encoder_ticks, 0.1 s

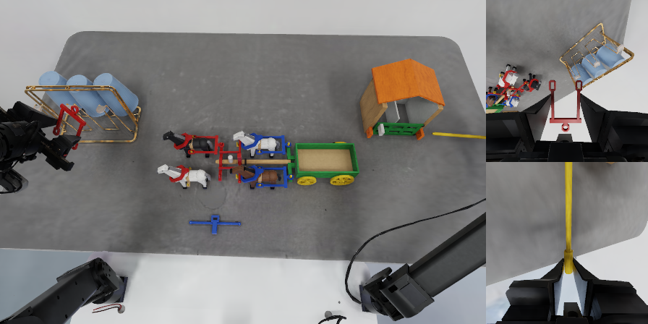R joints -49 141 131 -61 -19 -132, 396 -693 67, 42 -1 -91, 91 -7 42, 15. L joints 27 66 71 -60 24 -121, 286 360 247, 62 -12 -77, 53 79 30, 51. Camera 3 -16 717, 43 3 -90, 3 -100 -2
1486,3657,3541,1355,1829,542,15,2359,2800,2857,1360,2318,673,51

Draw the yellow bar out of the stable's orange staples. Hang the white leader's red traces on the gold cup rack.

1493,3620,3516,1299,1870,532,0,2422,2801,2824,1435,2394,671,41
